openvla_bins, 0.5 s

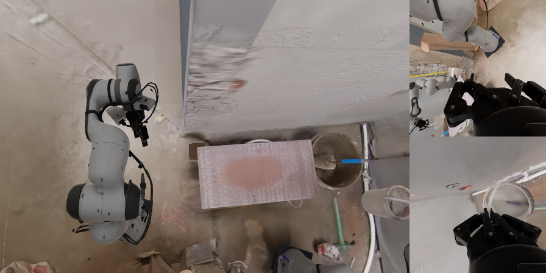R 1021 321 1291, 11 -50 86, -31 80 51, 10. L -281 24 1181, 5 86 51, -55 -40 73, 89. Camera 1624, 13 -16 -98

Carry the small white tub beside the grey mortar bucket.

128 128 128 128 128 128 0 128 128 128 128 128 128 255
